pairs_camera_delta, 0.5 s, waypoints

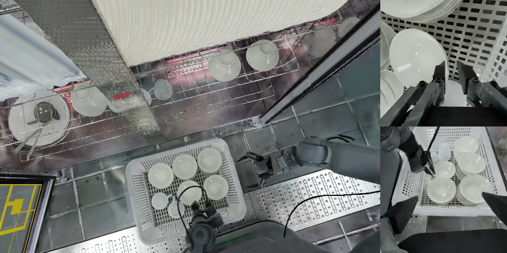R 204 194 1029, -67 37 64, -31 -93 21, 101. L 27 367 1211, -6 -12 99, 40 91 14, 19. Camera 1318, 0 -22 -98

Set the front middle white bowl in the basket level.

R: rotation rx=+0.1 ry=+0.0 rz=+0.0 grip=+1 | L: position x=-2 y=-3 z=-42 rotation rx=+0.4 ry=+1.0 rz=-0.2 grip=+1
